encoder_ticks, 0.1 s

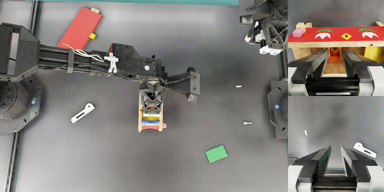R joints -49 -22 39 10 65 -53, 175 -270 152, -1 21 -98, 100 1 -1, 17. L joints 2 25 -3 0 67 2, 17 7 70, 0 0 -100, -100 0 0, 23. Camera -173 14 812, 25 2 -97, 3 -100 -1
1491,1800,2491,2165,2793,1445,17,2073,2331,2019,2042,2815,2074,23

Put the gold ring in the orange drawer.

1491,1800,2491,2165,2793,1445,18,2072,2320,2004,2043,2842,2073,24
